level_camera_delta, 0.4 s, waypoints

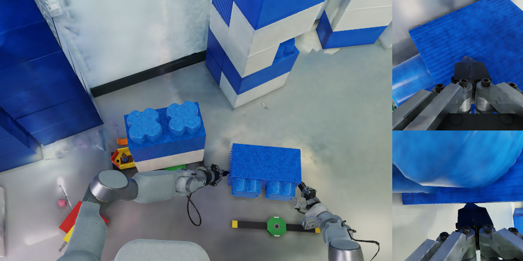R 482 1492 404, -23 47 85, 4 -87 49, 0. L 172 1488 440, 68 66 33, 7 -50 86, 0. Camera 1570, 2 92 40, 100 -2 0

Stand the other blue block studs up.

R487497503500500501500 L512500499499500500500
